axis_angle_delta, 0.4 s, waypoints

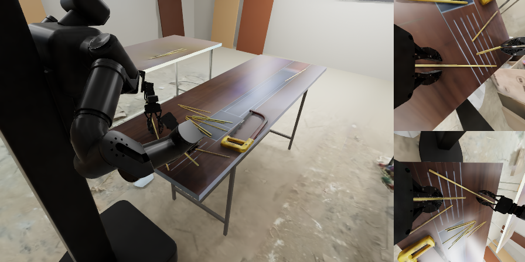R 225 -264 69, 42 53 -74, 91 -24 34, 6. L 295 -17 18, -24 -36 -90, -84 54 0, 30. Camera -363 -824 714, 65 52 -56, 63 -78 0

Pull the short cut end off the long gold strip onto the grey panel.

right position: 9.1 4.2 -0.3; rotation: 0.17 0.81 0.56 11.1; gripper: 0.0
left position: 1.0 1.5 4.5; rotation: -0.58 -0.70 -0.43 0.2; gripper: 3.0
